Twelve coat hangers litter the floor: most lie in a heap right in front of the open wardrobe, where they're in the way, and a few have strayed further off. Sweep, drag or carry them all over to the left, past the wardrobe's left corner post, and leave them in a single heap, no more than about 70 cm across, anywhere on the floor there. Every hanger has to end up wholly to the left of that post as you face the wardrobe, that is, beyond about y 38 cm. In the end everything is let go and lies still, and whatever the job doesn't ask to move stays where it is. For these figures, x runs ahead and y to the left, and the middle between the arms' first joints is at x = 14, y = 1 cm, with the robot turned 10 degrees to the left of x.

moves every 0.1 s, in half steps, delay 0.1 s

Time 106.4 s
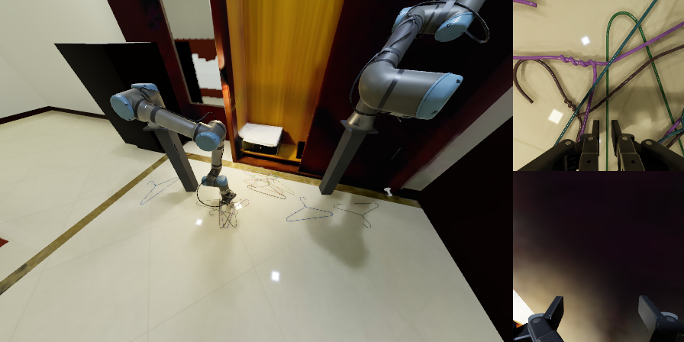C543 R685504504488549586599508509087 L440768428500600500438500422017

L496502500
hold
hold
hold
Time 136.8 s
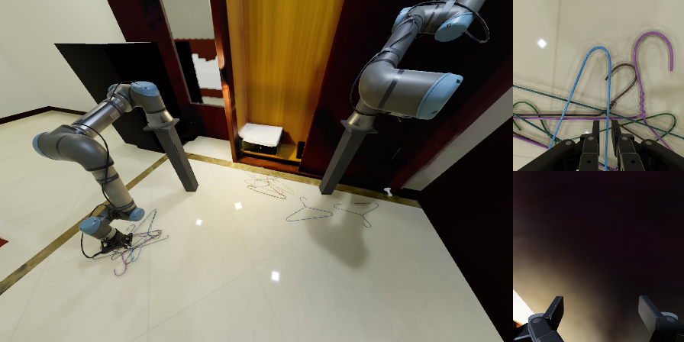C543 R685504504488549586599508509087 L291752336500600501419500441017

L498496496
L500498496
L500498498
L500498496
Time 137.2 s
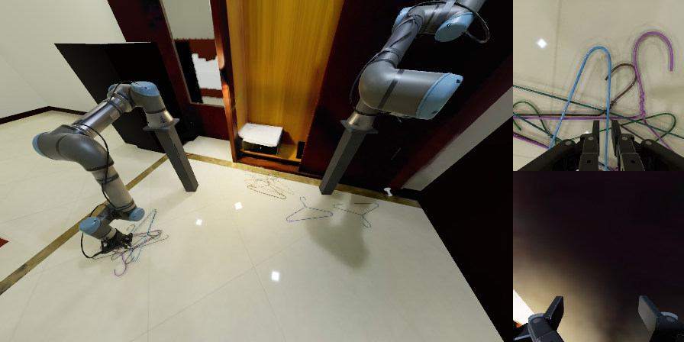C543 R685504504488549586599508509087 L291752336500600501419500441017

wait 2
R506506500498504502500
R522520495492512504500
R545544485485528511500
R566568472477542517500
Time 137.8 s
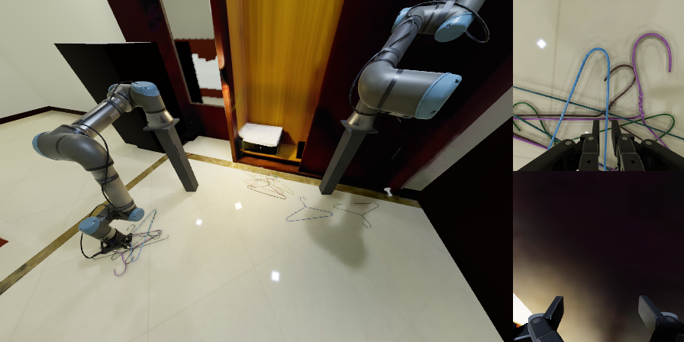C543 R687506503491551586599510504087 L291751335500600500419500441017

R581588455471554526500
R584602435468562532500
R579612413466570538500
R564618394466574542500
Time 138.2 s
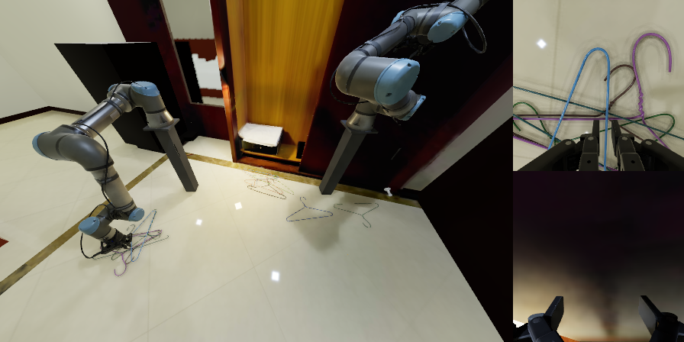C543 R701521494509565575592523469087 L291751336500600500419500441017

R545620381469574546500
R521616375473572548500
R495608378477570549500
R475594387481566547500
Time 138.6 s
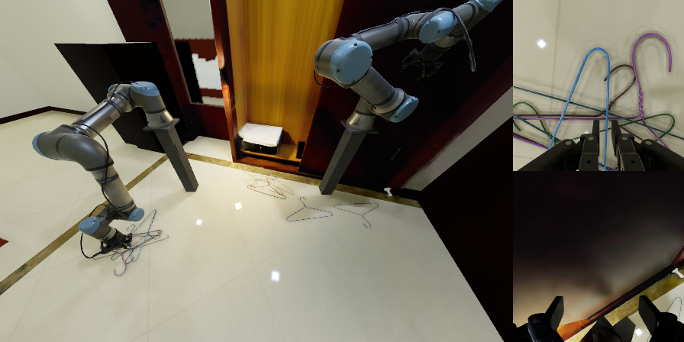C543 R708542474518582554559535427087 L291751336500600500419500441017

R462580404487558543500
R457564424490548535500
R461550446494536526500
R472530470495522518500
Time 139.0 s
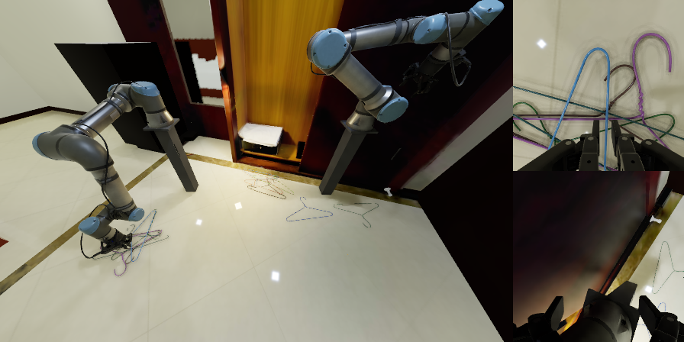C543 R702555457513590541521538410087 L291751336500600500419500441017

R487514487498510508500
R496504496
hold
hold
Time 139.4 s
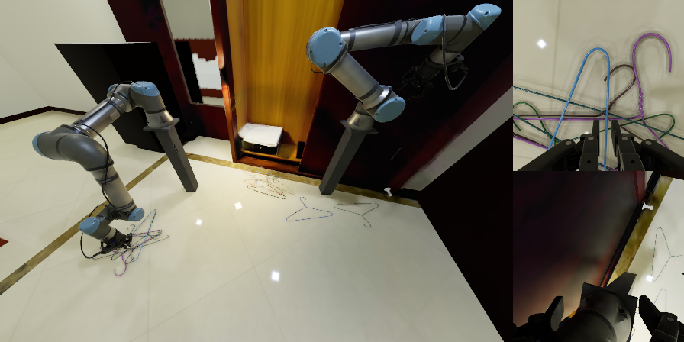C543 R699558454511591539513538408087 L291751336500600500419500441017

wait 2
R502502500
R512504495
R523508489498502502500
R539514480496506504500
